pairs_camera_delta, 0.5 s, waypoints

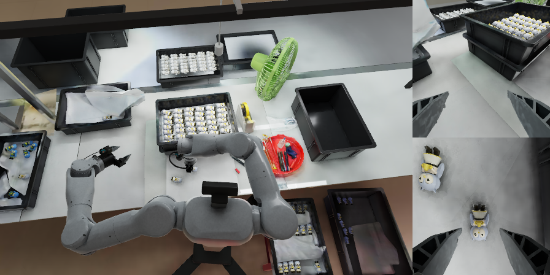R -85 160 1330, 0 46 89, 8 -88 46, 48. L -434 77 1241, 46 -33 82, 83 48 -27, 78. Camera 1305, 0 -47 -88

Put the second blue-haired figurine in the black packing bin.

R: position x=+2 y=+23 z=+34 rotation rx=-0.3 ry=+0.3 rz=+0.4 grip=-41
